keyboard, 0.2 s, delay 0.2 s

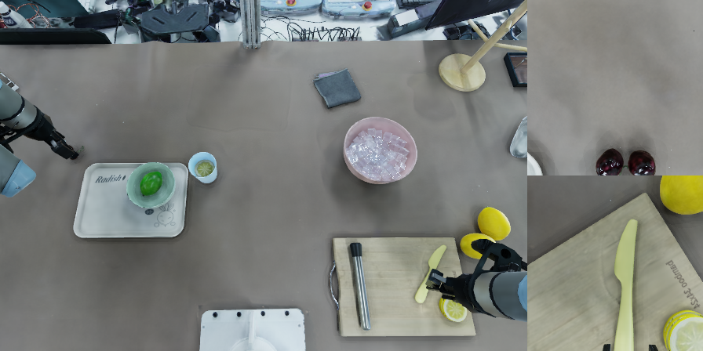R 415 735 -25, 0 100 1, 85 0 -52, 34. L -579 783 368, 0 100 0, -69 0 72, 76. Camera 823, 0 94 34, 100 0 0

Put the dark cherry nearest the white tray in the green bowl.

R> x1 L> f4
